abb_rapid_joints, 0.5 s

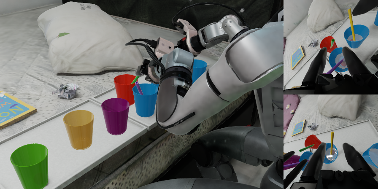R joints -43 -4 -21 -1 34 69 -14, 405 -139 144, 80 18 -57, -4 -94 -35, 40. L joints -50 23 -39 -10 -13 63 7, 380 -5 138, 81 -33 -48, -55 -70 -45, 41. Camera -181 583 513, 61 -63 -48, -71 -70 0
T_ROB_R: MoveAbsJ [-43.1,-4.4,-21.3,-1.5,34.4,68.8,-13.8], vmax, fine, tool0;
T_ROB_R: g_MoveTo 40.4;
T_ROB_L: MoveAbsJ [-49.7,23.1,-39.4,-10.2,-12.6,63.2,7.1], vmax, fine, tool0;
T_ROB_L: g_MoveTo 40.9;

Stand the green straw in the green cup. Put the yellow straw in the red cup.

T_ROB_R: MoveAbsJ [-43.6,-4.5,-21.0,-1.2,34.4,68.6,-13.7], vmax, fine, tool0;
T_ROB_R: g_MoveTo 39.9;
T_ROB_L: MoveAbsJ [-50.1,22.8,-38.8,-10.0,-12.4,63.2,7.0], vmax, fine, tool0;
T_ROB_L: g_MoveTo 39.7;
